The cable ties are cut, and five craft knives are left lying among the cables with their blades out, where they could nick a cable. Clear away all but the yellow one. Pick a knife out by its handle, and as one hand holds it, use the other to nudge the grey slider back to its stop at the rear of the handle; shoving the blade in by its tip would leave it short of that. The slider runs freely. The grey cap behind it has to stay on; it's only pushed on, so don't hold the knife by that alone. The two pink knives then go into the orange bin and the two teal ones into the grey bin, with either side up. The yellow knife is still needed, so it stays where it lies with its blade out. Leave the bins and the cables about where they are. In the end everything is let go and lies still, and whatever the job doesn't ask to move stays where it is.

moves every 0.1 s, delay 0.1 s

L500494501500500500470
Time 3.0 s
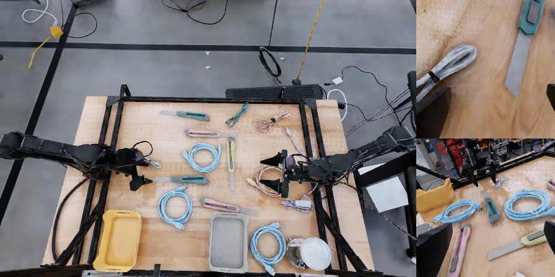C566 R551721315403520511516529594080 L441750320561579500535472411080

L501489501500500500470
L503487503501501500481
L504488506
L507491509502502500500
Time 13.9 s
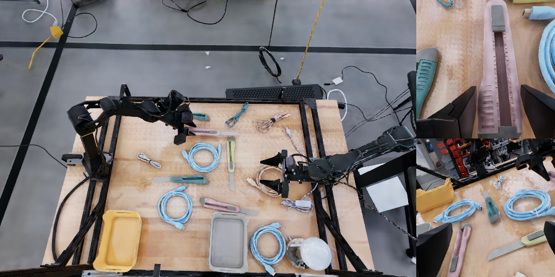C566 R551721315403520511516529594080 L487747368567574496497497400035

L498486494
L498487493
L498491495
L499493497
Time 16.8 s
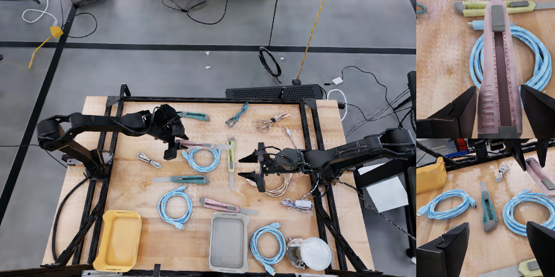C566 R531721319407536506512516598049 L480735347566575497498498400035

R487500503502498496500 L495497487
R486500502502498496500 L496496487
R485500503502498497500 L496497486
R485499503503498497500 L496496486
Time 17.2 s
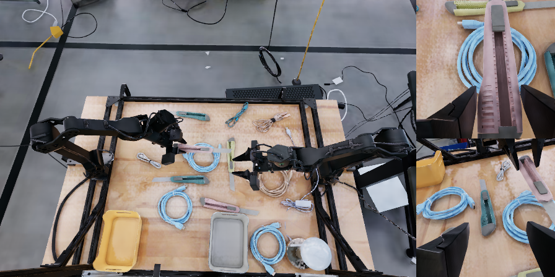C566 R526721320409540504510513599049 L478734342566575498498498400035

R486500503503498496500 L495496486
R487500503502498497500 L495497487
R488500503502499497500 L496497489
R489500502502499497500 L497497489
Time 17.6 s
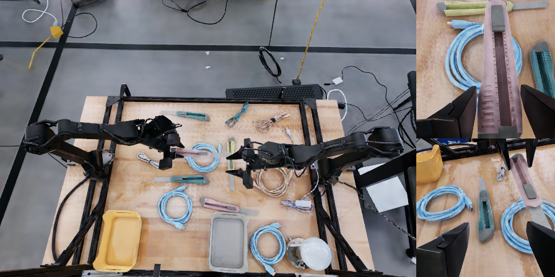C566 R520721321410544503508509599049 L476732337566575498498498400035

R491499502502499498500 L497498491
R492500502502499498500 L497498492500500501490
R492500502 L497499493
R492501502501499498500 L498497493
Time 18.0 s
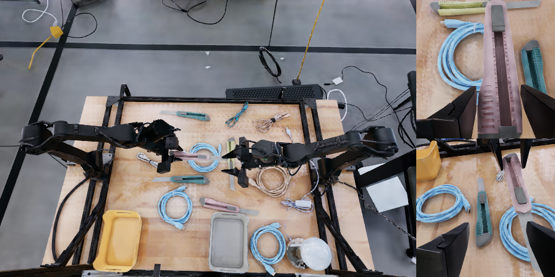C566 R516721322412547503507507600049 L475731333565576498498499400035

R493500501 L498497494
R494499502501499498500 L498498494
R495500501 L498500494
R495500501502499499500 L498500495
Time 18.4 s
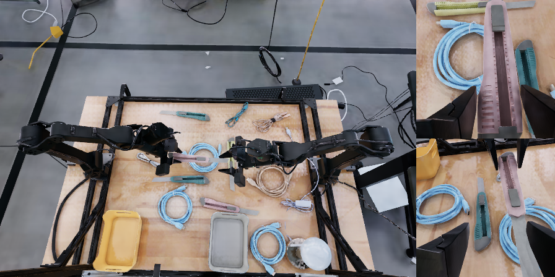C566 R514721323413549502506506600049 L475730331565576498498499400035

R495500501 L499499496
R496500501501499499500 L499499496
R496500501 L499499496
R497500500501499498500 L499499497
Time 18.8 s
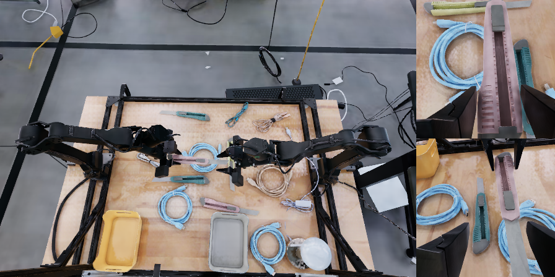C566 R512721323413550502505504600049 L474730329565576498498499400035

R497501501 L499499497
R497500500 L499499497
R497500501 L499499498
R497499501 L498500498
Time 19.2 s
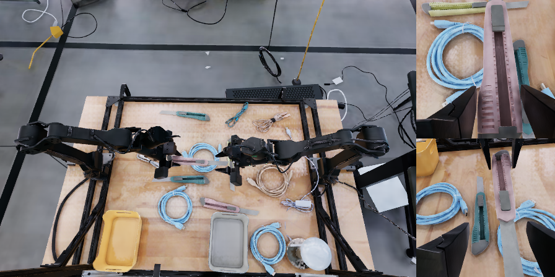C566 R511721323414551502504503600049 L474729328565576498498499400035

R497500501
R497500500501499499500 L499501499
R497500500 L500500499
R497499500
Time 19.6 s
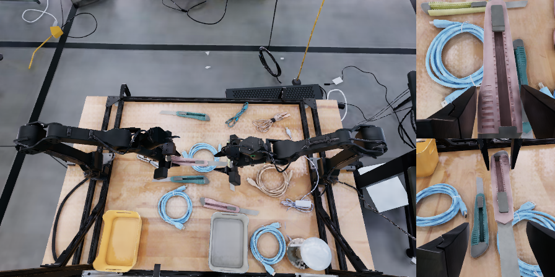C566 R509721323414552502503503600049 L473729327565576498498499400035

R497500502500500499500 L500500499
R498499501
hold
hold
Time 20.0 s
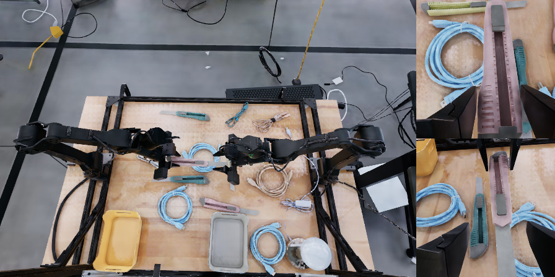C566 R508721324415552501503503600049 L473729327565576498498499400035

hold
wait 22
R496502501500500500460
R493505501501500500460
R491506501501500500464
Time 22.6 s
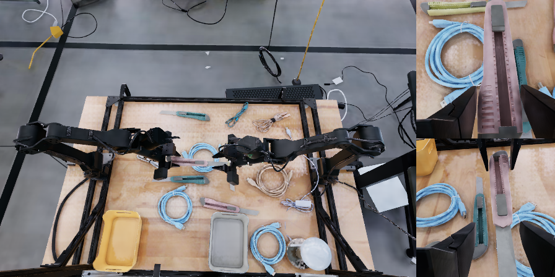C566 R508721324415553501503502600027 L473729327565576498498499400035

R492505502500500500483
R492504502
R491505502
R491505501
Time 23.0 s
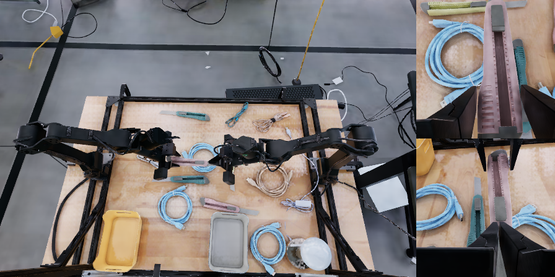C566 R504724325415553502503502600000 L473729327565576498498499400035

R491505501
R493506501
R494507501
R493506501
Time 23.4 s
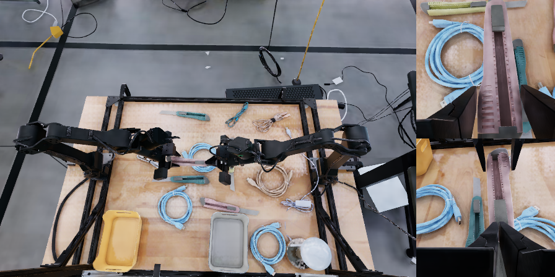C566 R501726325415553502503502600000 L473729327565576498498499400035

R491504500
R488501499
R487501500
R485500500
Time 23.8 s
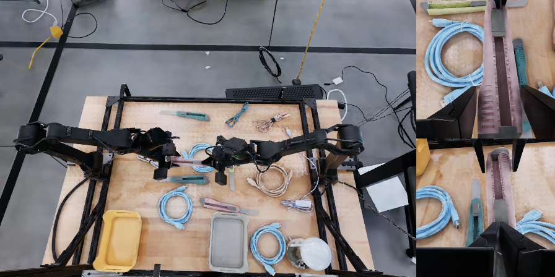C566 R497728325415552501503502600000 L473729327565576498498499400035

R485500501
R486500501
R487501500
R486501501
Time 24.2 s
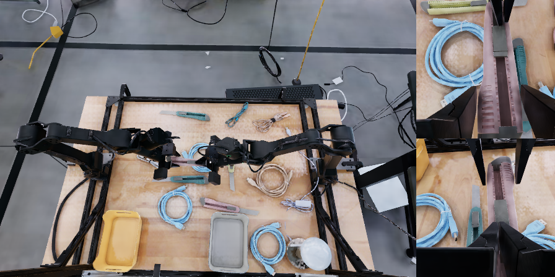C566 R491727325415552501503502600000 L473730327565576498498499400035

R485501500
R485501500
R486501501
R486501500
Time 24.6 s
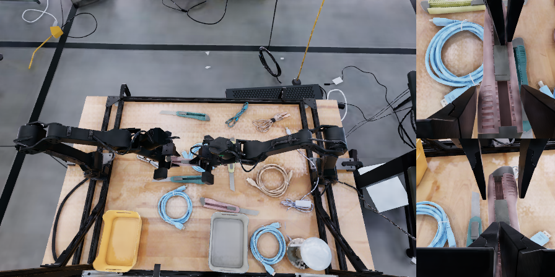C566 R485727326415552501503502600000 L473730327564577498498499400035

R486501500
R487502501
R488501501
R488502500
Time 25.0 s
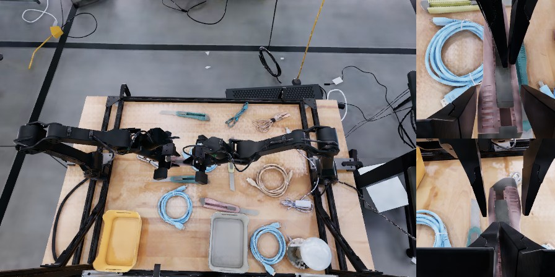C566 R480727326415552501503502600000 L473730327564577498498499400035

R491502500
R495503501
R497503500
R499500500
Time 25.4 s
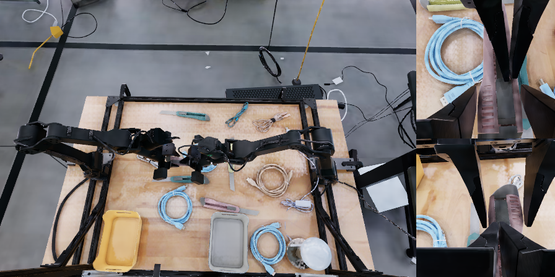C566 R477727326415552501503502600000 L473730327563577498499499400035

R501497500 L501498500
R505493500 L502498499
R507488500 L501498500
R508488500
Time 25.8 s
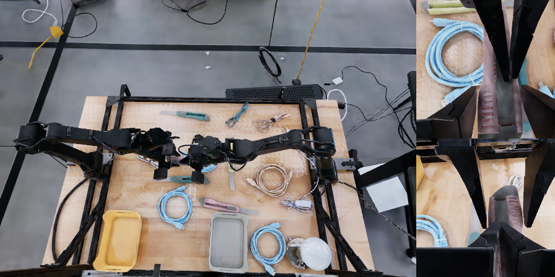C566 R478726326415553501503502600000 L473729327565576498498499400035

R509490499 L499502500
R509491499 L498503499
R506495500 L498503500
R502499500 L499503501
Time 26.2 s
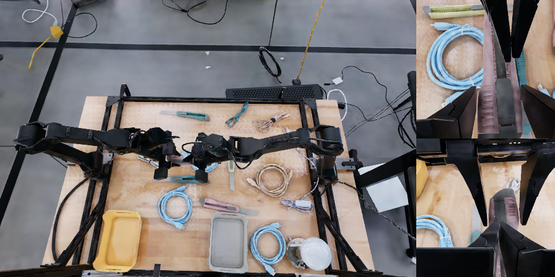C566 R481721325415553501503502600000 L474728327566575498498499400035

L499503500
L498503499
L499502500
L499503501
L498503500
L498503499
L499503500
L498503500
L498503500
L498504500
L498503500
L499503499
R502502506501500499540 L495503495500503502490
R502504512501501499540 L491502490501506502490
R503505514500501498540 L490502488501507502490
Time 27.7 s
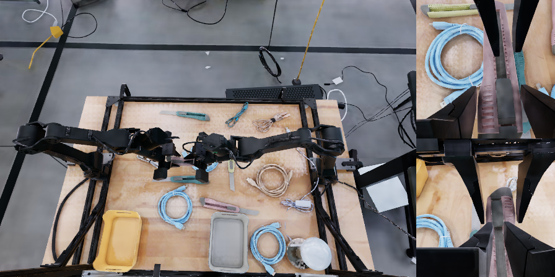C566 R482722327415553502503502600019 L473728326565576497496499400035

R504505513500500498522 L490502487501508502490
R503505512500500498508 L490502488500508502490
R503504512 L489502488500508502490
R503505513500500499500 L489502488500508501490
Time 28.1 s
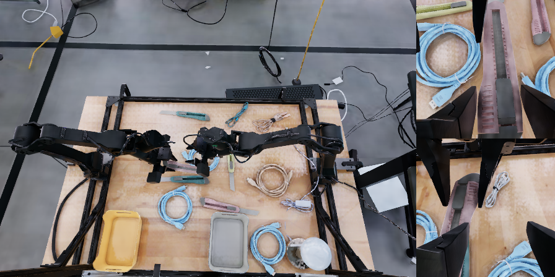C566 R483723332417555503504501600049 L470728321564577491486500401035

R504506514500501498500 L489502487501508501490
R503505515 L489503487501508502490
R503505513500500498500 L490502488501507502490
R503505512 L490502489500507502490
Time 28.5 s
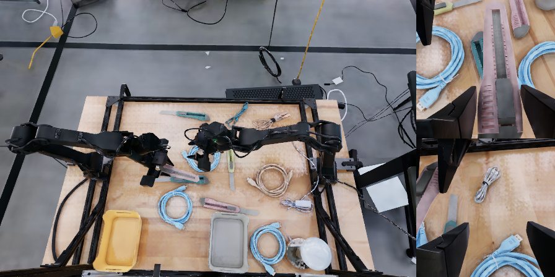C566 R484725338418557503505502600049 L466727316562577484475500403035

R503504513499501498500 L490502488501508502490
R504505514 L490502487501508502490
R503504514 L489502487501508502490
R503505513500500499500 L490501488500508501490
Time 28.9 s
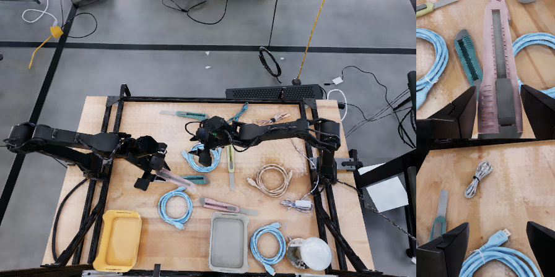C566 R486727343419559503506503600049 L463727312559578478465501406035

R503505513500500498500 L490501488500508501490
R503504514 L490502488501508502490
R503504513500501498500 L489502488501508502490
R503505514 L489502487501508502490
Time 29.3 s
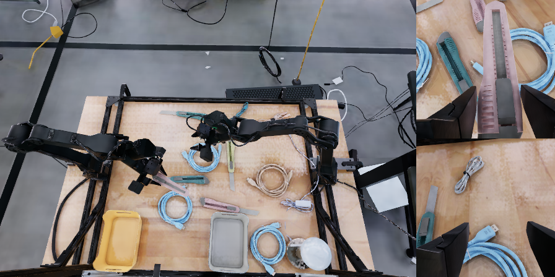C566 R487729349420560503507503600049 L460726307555578472455501411035

R503504513 L490502488500507501490
R503504514500500499500 L490501488500507501490
R503505513500500498500 L490502489501508502490
R503505513 L489502488501508502490
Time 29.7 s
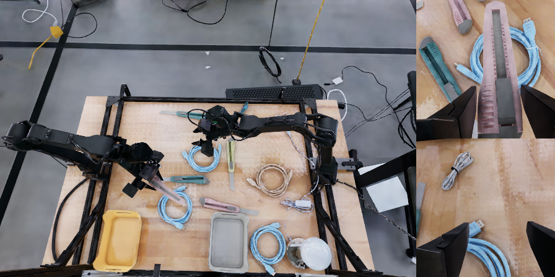C566 R488731354421562504508503600049 L457726302552579467446500416035

R504505514500501498500 L489502488501508502490
R503505513 L490502488501507502490
R503504513500501498500 L490501489501507502490
R503504513 L490501489501508501490
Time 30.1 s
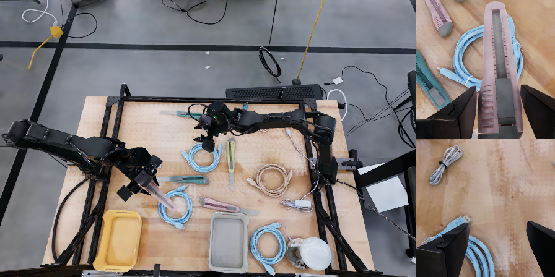C566 R490733359423564505509503600049 L453726298547580462437500422035

R503505514 L489502488501508501490
R503505514500500498500 L489502488501508502490
R503504514 L490502488501507502490
R503503513500501499500 L490501488500508502490
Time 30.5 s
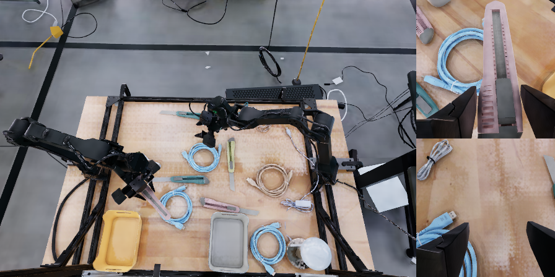C566 R491735365424565505509503600049 L450725293542580458429501430035

R503505513499501499500 L490501488500508502490
R503505513500501498500 L490501489501508501490
R503504513 L490502488501508501490
R503504513500500498500 L490501489501508502490
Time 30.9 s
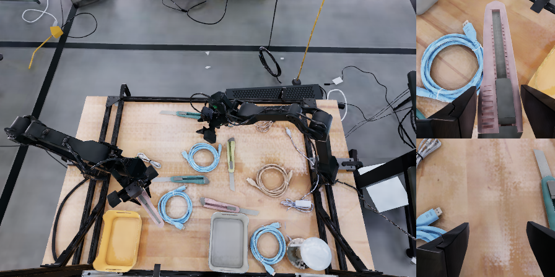C566 R492737370426567506511503599049 L447725288537581454422500438035

R503505513 L490501489501507502490
R503504513500500499500 L490501488501507501490
R503505513500501499500 L490502489501508501490
R503504514500501498500 L490501489501508502490
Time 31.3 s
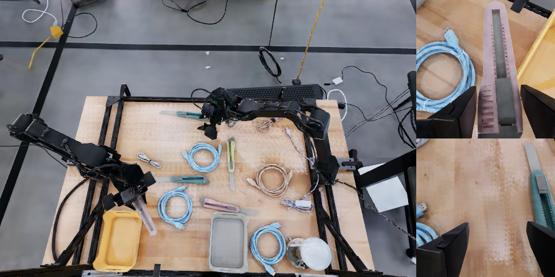C566 R493739375427568506511503599049 L444724283531581451415500447035

R502504513 L490502489501508502490
R503505513 L490502488501508502490
R503505513500500499500 L490502489501508502490
R504505514500501498500 L489501489501508501490
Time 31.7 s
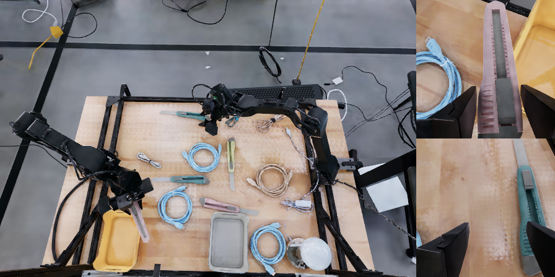C566 R495741381428570506512503599049 L440724279524582448410499456035

R503504513 L489502489501507501490
R502503512500500499500 L491502490502507501490
R501503508 L494502494502504502490
R501502507500500499500 L495501495501504501490
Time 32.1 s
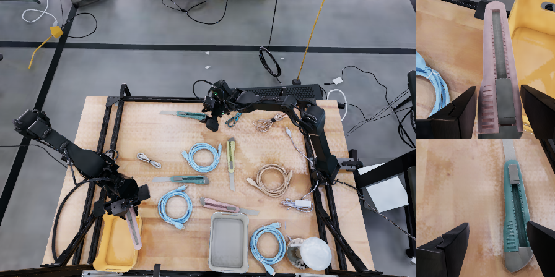C566 R496742385430571507513503599049 L437723274519583447406499465035

R502503509 L494502494501504501490
R502503508 L493502493501505501490
R502502508500500499500 L494502494501505502490
R501503507 L495502495501504502490
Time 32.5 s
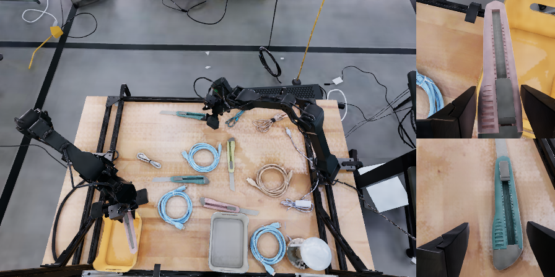C566 R497744389431572507513504599049 L436723271515583446404499471035

R500501506 L495502495501503501490
R501502505500500499500 L495502496501503501490
R501501505 L495502497501503501490
R501500503 L496502497
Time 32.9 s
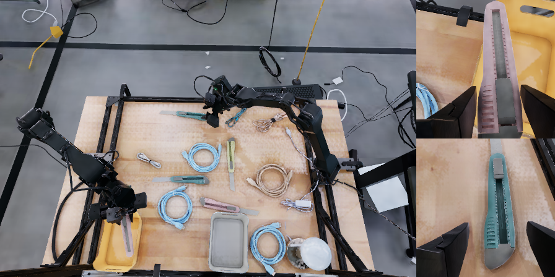C566 R497744391432573507514504599049 L434723269512583446403498476035

L496502497501502501490
L497502498501502501490
L498502498501502501490
L497502498
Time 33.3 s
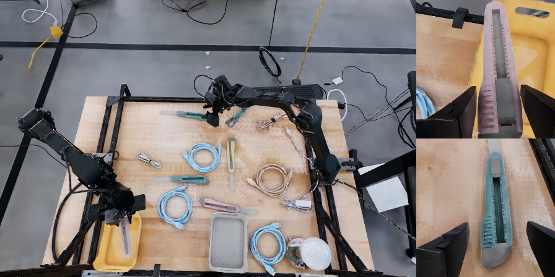C566 R497745391432573507514504599049 L433723268511584446402498478035

L497503499501502501490
L497503499
R501501501 L497502498500502501490
L497502499
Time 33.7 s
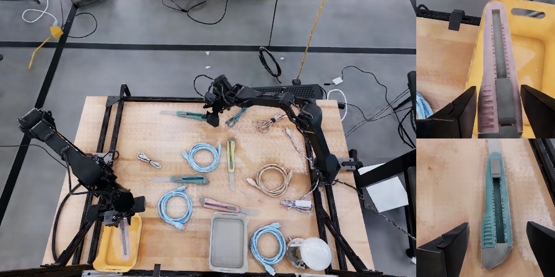C566 R497745391432573507514504599049 L432723267509584446402498481035

L497502498501502501490
L497502498
L497502498501502501490
L497502499
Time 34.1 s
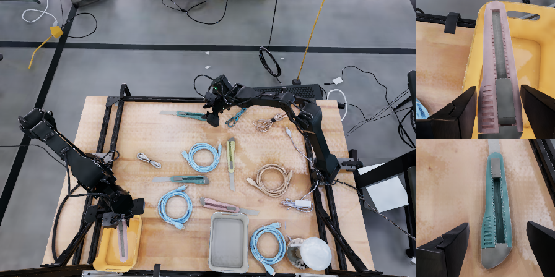C566 R497744391432573507513504599049 L432723266507584446402498483035

L498502499501502501490
L498502499
L498502500
L498503501
